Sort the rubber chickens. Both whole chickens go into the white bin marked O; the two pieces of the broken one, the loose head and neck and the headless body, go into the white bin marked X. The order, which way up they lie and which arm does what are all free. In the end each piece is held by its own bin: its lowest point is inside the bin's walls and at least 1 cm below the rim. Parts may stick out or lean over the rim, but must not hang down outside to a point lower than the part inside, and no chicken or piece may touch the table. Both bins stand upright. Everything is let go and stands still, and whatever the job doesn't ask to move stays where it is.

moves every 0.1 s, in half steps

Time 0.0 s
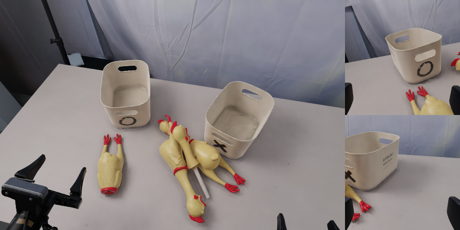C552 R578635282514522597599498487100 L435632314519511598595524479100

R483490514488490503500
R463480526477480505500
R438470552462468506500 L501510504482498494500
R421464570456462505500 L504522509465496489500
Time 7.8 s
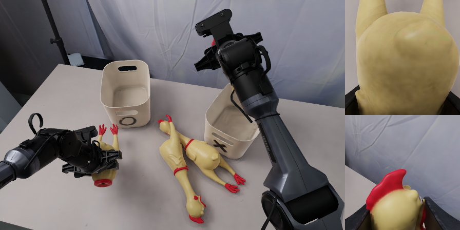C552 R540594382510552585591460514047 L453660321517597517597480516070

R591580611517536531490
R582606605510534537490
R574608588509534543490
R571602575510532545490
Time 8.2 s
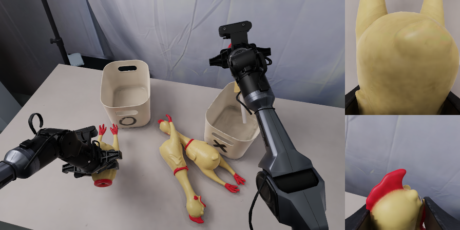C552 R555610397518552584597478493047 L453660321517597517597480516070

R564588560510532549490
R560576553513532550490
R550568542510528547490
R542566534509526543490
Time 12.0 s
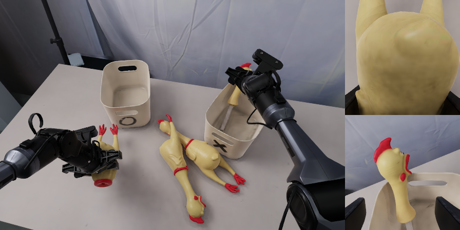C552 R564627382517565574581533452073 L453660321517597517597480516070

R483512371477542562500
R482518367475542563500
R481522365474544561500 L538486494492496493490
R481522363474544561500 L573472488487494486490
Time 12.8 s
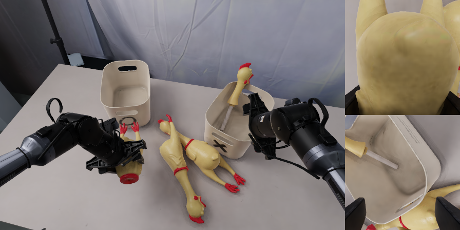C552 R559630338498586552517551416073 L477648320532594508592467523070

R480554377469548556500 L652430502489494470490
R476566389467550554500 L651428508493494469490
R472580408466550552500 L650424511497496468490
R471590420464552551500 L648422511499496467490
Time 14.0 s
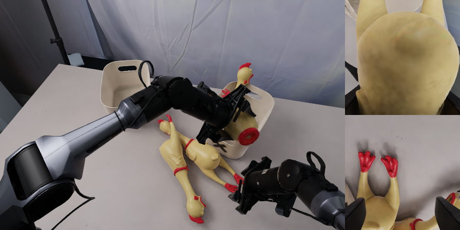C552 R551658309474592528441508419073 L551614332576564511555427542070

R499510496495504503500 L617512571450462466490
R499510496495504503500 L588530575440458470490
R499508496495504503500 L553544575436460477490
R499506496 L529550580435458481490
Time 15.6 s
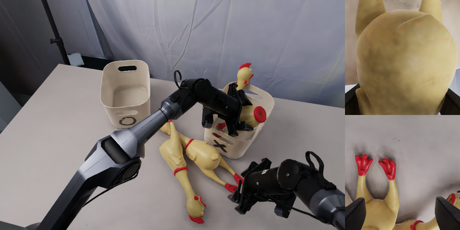C552 R551660309473593527439505421073 L565639356578562507511474596083

L502504498498500500523
L502502498
L502504498
L501506496
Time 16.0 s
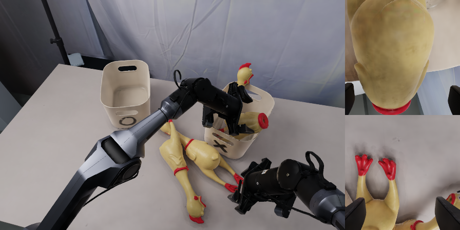C552 R551660309473593527439505421073 L565638356579561508511474596097

L501510496
L500510498
L500508498
L500508498
L500504498
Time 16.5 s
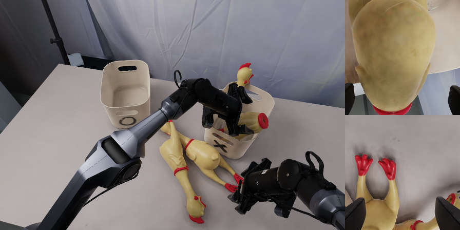C552 R551660309473593527439505421073 L565639356578562507511475596097

hold
hold
hold
L486488501
L474476502
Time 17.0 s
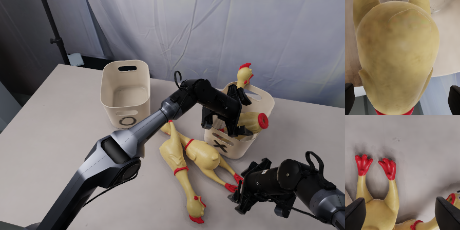C552 R551660309473593527439505421073 L564640355577563506512477597097

L445454493502502502500
L424430490508504500500
L412446462519514514500
L410474435530524526500
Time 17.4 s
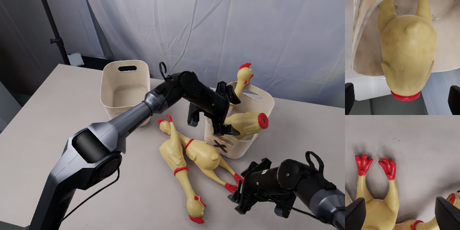C552 R551660309473593527439505421073 L551634351573568504518475595097

L415508418537532537487
L423530410538538545487
L421538410541542547482
L416538412541544547489
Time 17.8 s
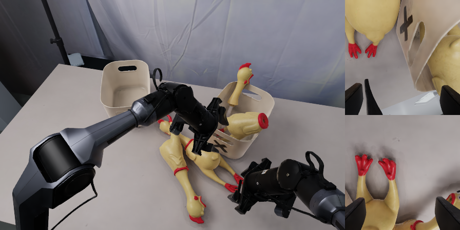C552 R551660309473593527439505421073 L537640335555584504544467584077

L405542412542546544484
L404546414542546542488
R488504521498498500491 L404554416539550541489
R474506540498498500491 L405560420537552541495
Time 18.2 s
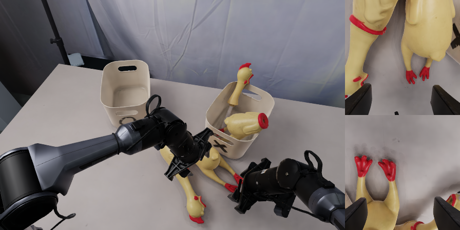C552 R551661310473593525439504421068 L520649318533594508572469562060

R464506559498498502475 L416556434534548534500
R459504564500496502479 L427548446529544529500
R471500547502496502489 L459524472520528516500
R483496526 L484506493513516505500
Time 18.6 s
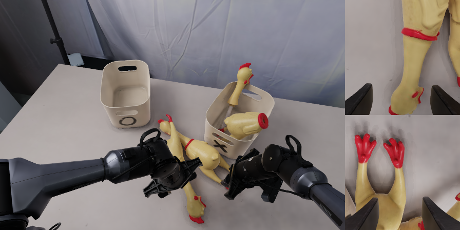C552 R546663318472593524440502420045 L508658309519597513588477542059

R492494512 L503494503508508498500
R495492507 L506490507507504496500
R495492507 L505492505505504497500
R495494507 L505492505505504497500
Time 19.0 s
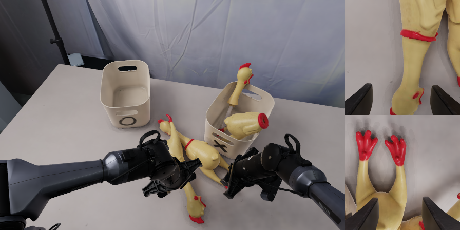C552 R546662319472593524440503420045 L508657309520597515588476540059

R497496505 L505494503
L502496502
hold
hold
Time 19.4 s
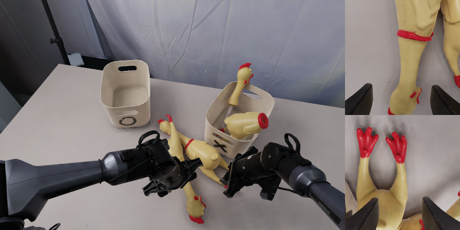C552 R545662319471593525440503420045 L509657310521596516588474539059

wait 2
R493526506498502500500
R484550512498502502500
R479572515496502501500 L514524507499502504500
R478582519496502499500 L528546515500504508500
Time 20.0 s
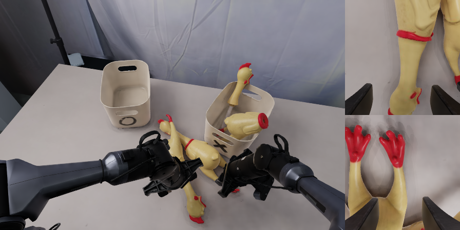C552 R543669321471593522439500421045 L510658310520597516589475538059

R481582514493502497500 L535570519500504508500
R484574512493500497500 L533582520499502506500
R490544510 L526580517
R496518509 L522574516
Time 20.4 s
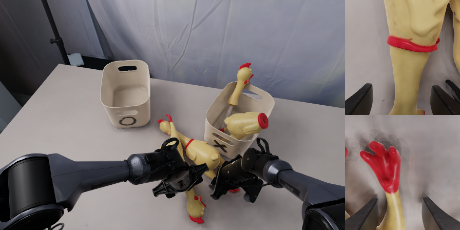C552 R540680322471594518439497421045 L514670313517597515590478537059

R499504506 L515548511
R501504504 L506528507
R502504502 L498514502
R502504502 L496510501
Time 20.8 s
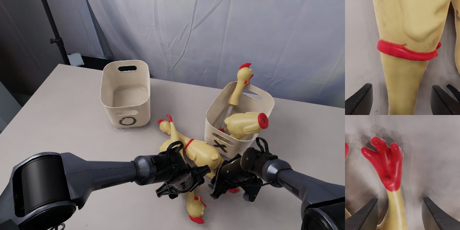C552 R540680322471594519439497421045 L515674313518597516590477536059

R502504502502500498460 L496510501498498502460
R502504500502500498460 L496510501498498502460
R502504498500500500470 L498508500498498502460
R501504494498500500489 L498506500498498500474
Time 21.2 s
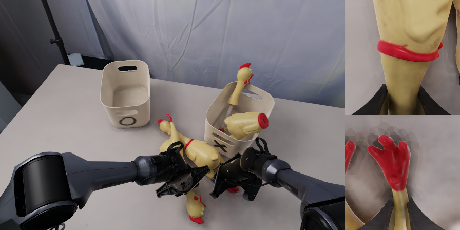C552 R540680323472594521439499421011 L515674313518597516590478536025

R501504494498498498491 L498504500500500500476
R501504494498498498491 L498504500500500500477
R501504494498500500491 L498504498498500500477
R501502494 L499502486
R501502496 L502502473
R501504494 L502502451
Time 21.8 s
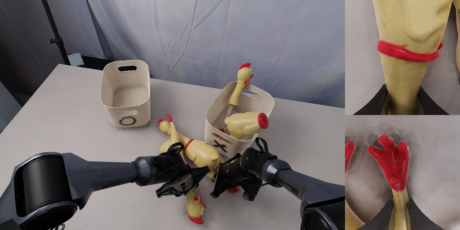C552 R540680323472594521439499421011 L515675313518597517591477536024

R501502496 L503500426
R501502496 L499498402
R502502498 L500498385
R502502498 L490484396
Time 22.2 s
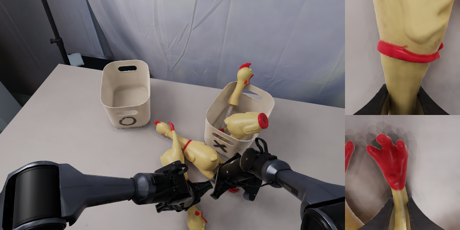C552 R539680323472594520442500419011 L516675302518597517591477534024

R502502498498506500491 L480472406496494501490
R502502500496508501491 L477446429498494498490
R502502502496510501491 L478422454
R503502503498510502491 L482412475
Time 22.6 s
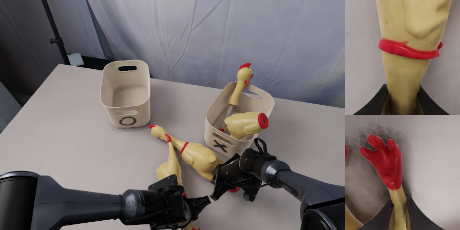C552 R539680322472594519442499419010 L512670291516597516591479536024

R503502503498508502491 L484412485
R503502503 L494434493
R503502503 L501458496
R502502502 L503474497
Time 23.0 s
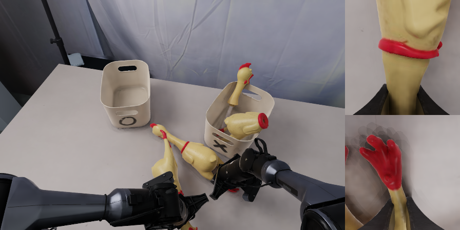C552 R539680322472594520440499420010 L510663290516597516590479537024

R502502502 L505478497
L507478496
L507478496
L506482499
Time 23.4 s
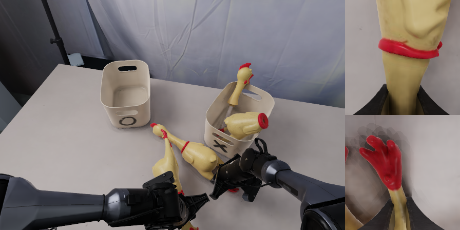C552 R539680322471594520440498420010 L511661289517597516590478537024

L504488499
L502494500
hold
hold
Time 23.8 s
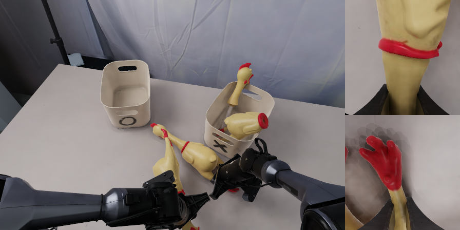C552 R539680322471594520440498420010 L511660289518597516590477537024

hold
R502502502500500500531 L477490534508512510490
R502502502500500500531 L453480567516522519490
R502502500500500500523 L422466603525532529490
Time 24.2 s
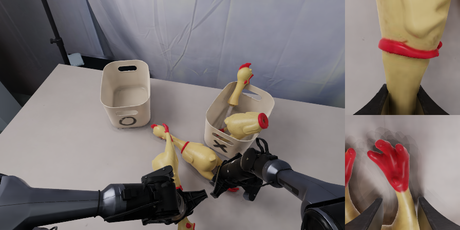C552 R540680324472594522438500421038 L507658294514597519594481530024

R497502495498498500505 L400456624530538536490
R500486490 L386450629532542544490
R504468489500496500500 L378448626531542549490
R514438479502496502500 L375448623527540551490
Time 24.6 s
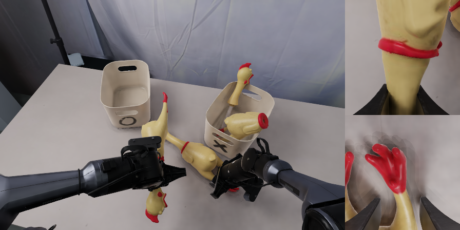C552 R541679322472594520438498421040 L489650314498595532600500507024

R523406475509496502500 L375446623523538552490
R540398446511498502500 L375444621520536555490
R552404417510500500500 L375444621518536555490
R553436384508500498500 L372442619516534558490
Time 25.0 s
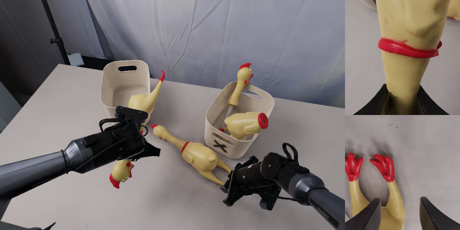C552 R547666312471593523437500422040 L469642333480588544595529487024

R552462368507500496500 L372440619515534560490
R541484377505500497500 L372436617511532563490
R532494393505498497500 L371432616510532565490
R518492439508496498500 L372428611506530568490
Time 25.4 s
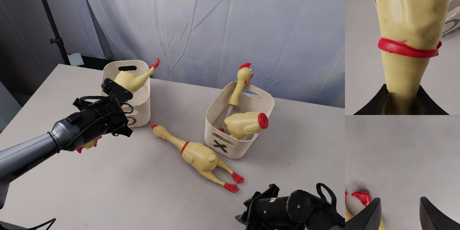C552 R554665291472593523435500424040 L448631351462575554577558474024

R509490474508496498500 L376426608503530571490
R504486499508496498500 L379420606501528573490
R501484506508496498500 L384414607500528576490
R501486506508496498500 L396412608498530576490
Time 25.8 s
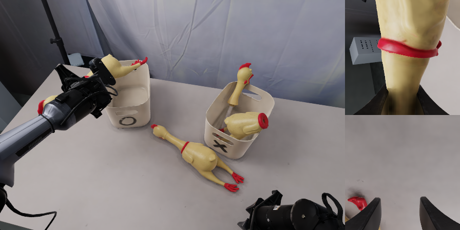C552 R554665289472593524436501423040 L428618367444556561543582463024

R501486506508496498500 L407412608496530577490
R501488506506496499500 L432428611491536573490
R501492504 L451442615486538570490
R500496502 L488472623483546565490
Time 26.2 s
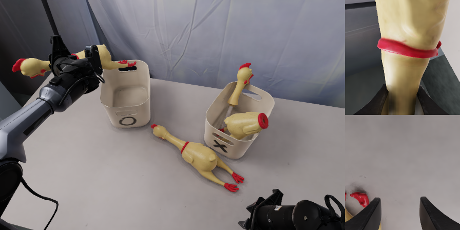C552 R554663289473593526437503423040 L417607384438537569501588453024

R500496502 L513494628482552559490
R501496504 L540518620482554549490
R500498502 L553532611482554541490
L555540593486546532490
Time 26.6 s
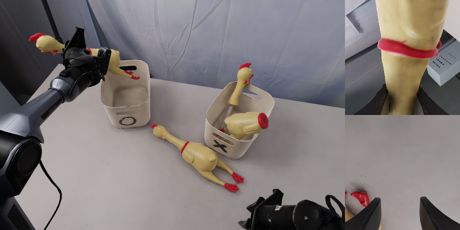C552 R554663289472593526437503422040 L422610403452531582464578449024

L550544579487542527490
L540546561492532522490
L529548549494526518490
L517550531496516511490
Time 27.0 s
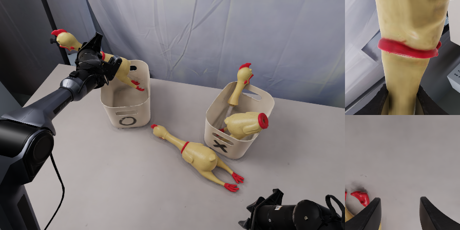C552 R554663289472593526437503422040 L430617412464531588445570453024

L508550519499510504490
L500546510
L499542504
L497530503
